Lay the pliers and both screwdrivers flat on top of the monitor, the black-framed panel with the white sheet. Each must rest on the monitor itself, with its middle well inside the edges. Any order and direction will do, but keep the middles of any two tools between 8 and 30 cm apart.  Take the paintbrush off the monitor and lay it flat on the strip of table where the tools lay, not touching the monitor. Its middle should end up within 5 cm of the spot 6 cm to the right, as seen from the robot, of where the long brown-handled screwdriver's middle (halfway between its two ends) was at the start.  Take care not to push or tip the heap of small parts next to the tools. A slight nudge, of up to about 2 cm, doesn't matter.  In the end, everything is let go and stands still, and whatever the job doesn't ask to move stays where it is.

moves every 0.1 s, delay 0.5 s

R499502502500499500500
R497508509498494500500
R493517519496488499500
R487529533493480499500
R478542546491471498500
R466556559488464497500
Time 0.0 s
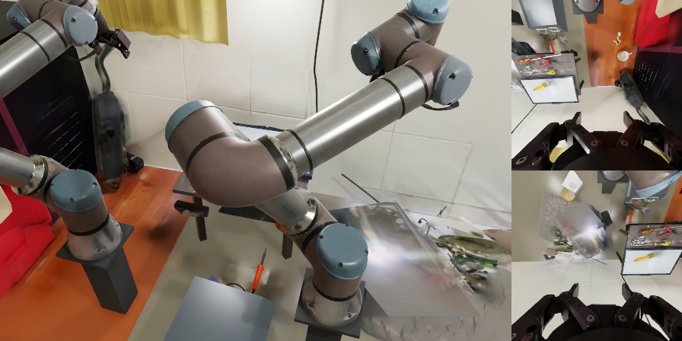C541 R590629475514588545404501528088 L391628533514588544404501528087

R450570569486456496500
R433583575485450495500
R442568559488460496500
R427577558488457495500
R411586555487454493500
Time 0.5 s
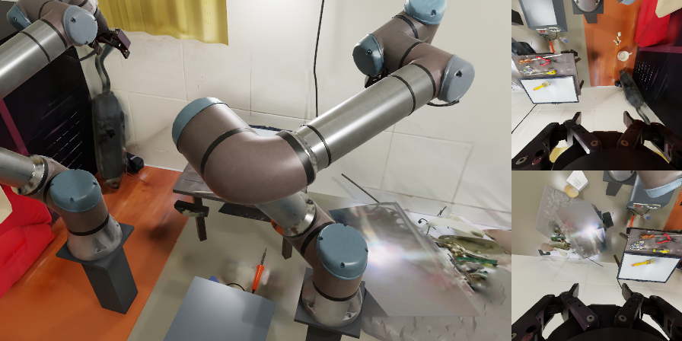C541 R588633480510590543402503517088 L391628533514588544404501528087

R426570542490463494500
R409581540489457493500
R394590532488454492500
R413573523491463494500
R399583516490459493500
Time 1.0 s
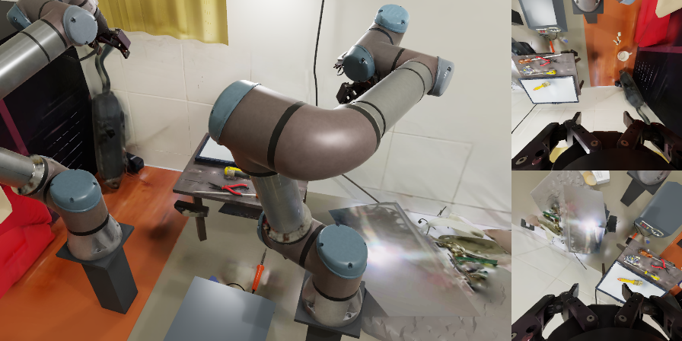C541 R571656502496595531405506469088 L391628533514588544404501528087

R392587506490457492500
R413570501492466493500
R408574493492464493500
R410573486493465493500
R412572481493465493500
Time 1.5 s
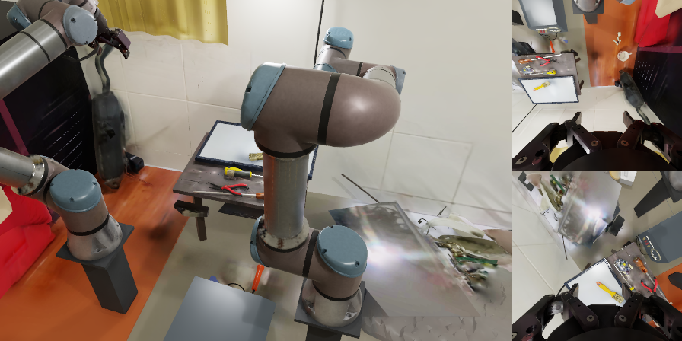C541 R544680514492598517428506431088 L391628533514588544404501528087

R421565478494468493500
R439551480495475495500
R460534485497484496500
R477520491498491498500
R488511495499495499500
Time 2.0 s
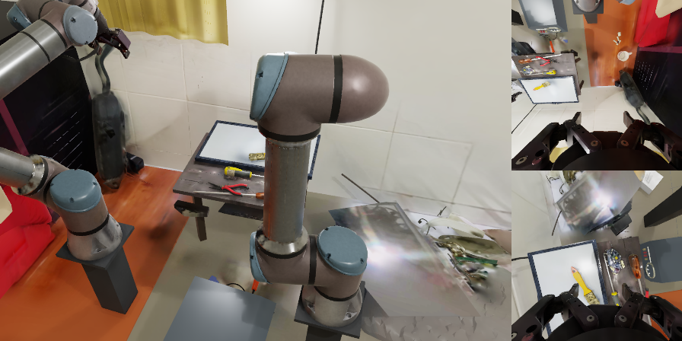C541 R516702514495600505460503409088 L391628533514588544404501528087

R494505497
R497503498
R499501499
hold
hold
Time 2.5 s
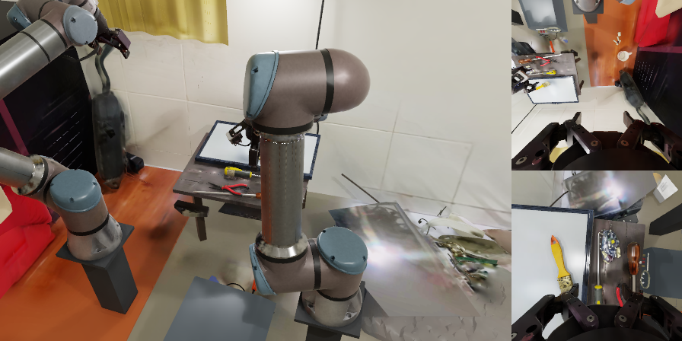C541 R499716509500600500482500402088 L391628533514588544404501528087

hold
R501503500500500500460
R502506500500500500460
R503508501500500500460
R504509501
R504510501500501500460
R504510501500501500460
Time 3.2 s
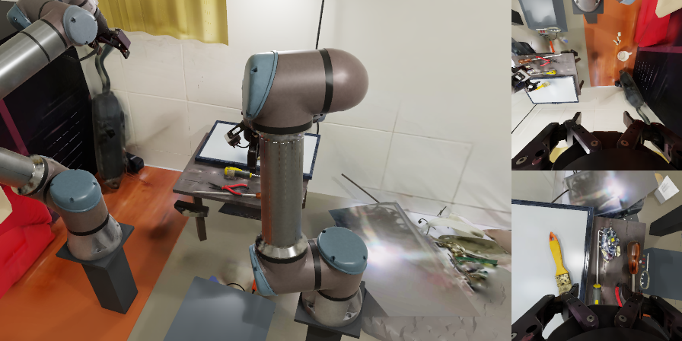C541 R498717509500600500484500401088 L391628533514588544404501528087

R504510501500500500470
R505510501500500500470
R505510501500500500478
R505510501500500500492
R504511501
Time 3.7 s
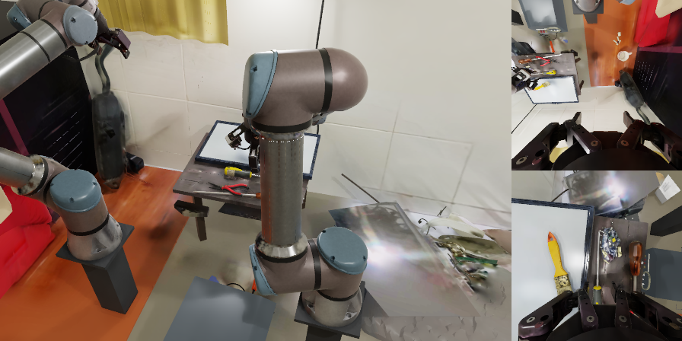C541 R498719509500600500484500401048 L391628533514588544404501528087

R503511501
R502511501
R501510501
R500509500
R500508500
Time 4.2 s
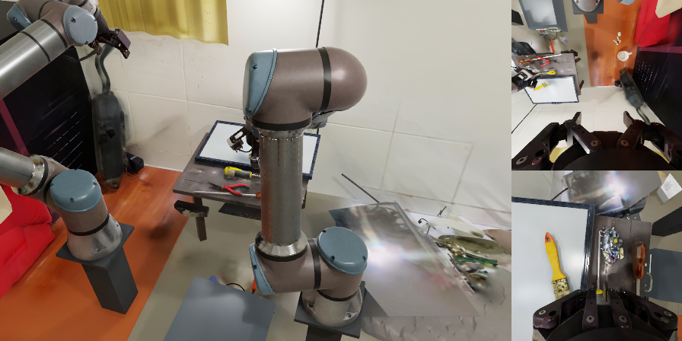C541 R499722509500600500484500401018 L391628533514588544404501528087

R500508500
R500507500
R500507500
R500506500
R500505500
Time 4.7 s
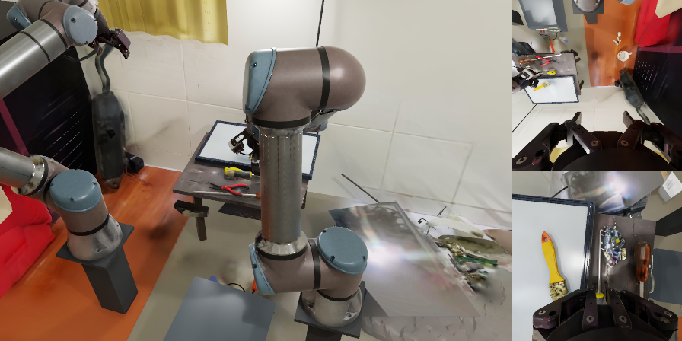C541 R500725509500600500484500401018 L391628533514588544404501528087

R500505500
R500505500
R500505500
R500505500
R500505500
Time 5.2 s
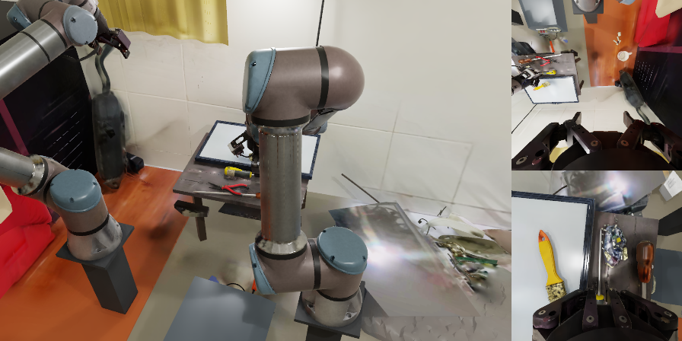C541 R500727509500600500484500401018 L391628533514588544404501528087

R500504500
R500504500
R500504500
R500504500
R500503500
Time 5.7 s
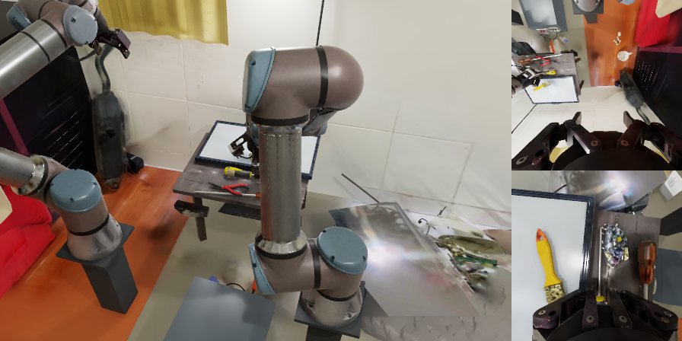C541 R500728509500600500484500401018 L391628533514588544404501528087

R500502500
R500502500
hold
hold
hold
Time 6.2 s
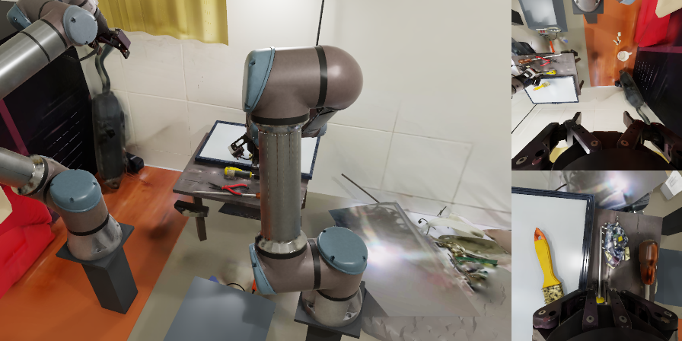C541 R500729509500600500484500401018 L391628533514588544404501528087

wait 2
R500501499
R500502500
R500503500
R500503500
R500503500
R500504500
R500504500
R500504500
R500500500
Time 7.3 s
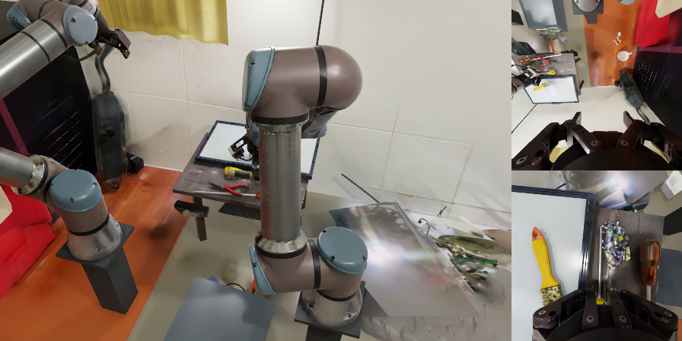C541 R500730509500600500484500401018 L391628533514588544404501528087

hold
R500499499
R500498499
R500497499
R500496499
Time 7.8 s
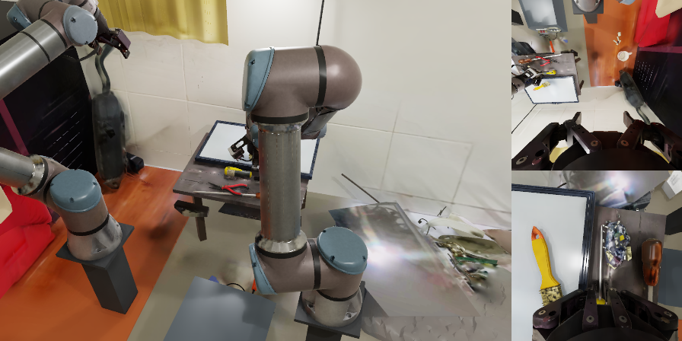C541 R500731510500600501484500401018 L391628533514588544404501528087

R500495500
R500495501
R500496502
R500497502
R500497502
R500497502501500500482
R500497502501500500482
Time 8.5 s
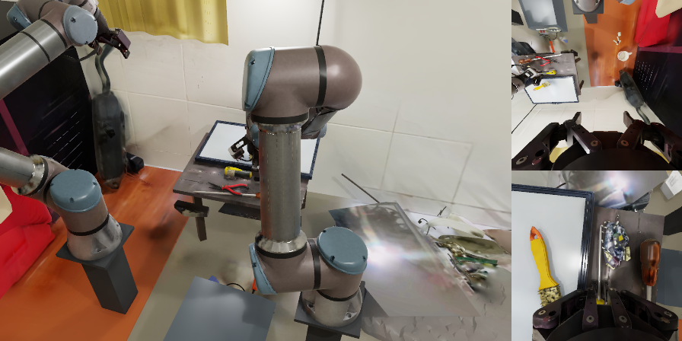C541 R500731509500600500484500401018 L391628533514588544404501528087

R500497502501500500482
R500497502
R500497501501500500493
R500497501500500500495
R500496500500500500495
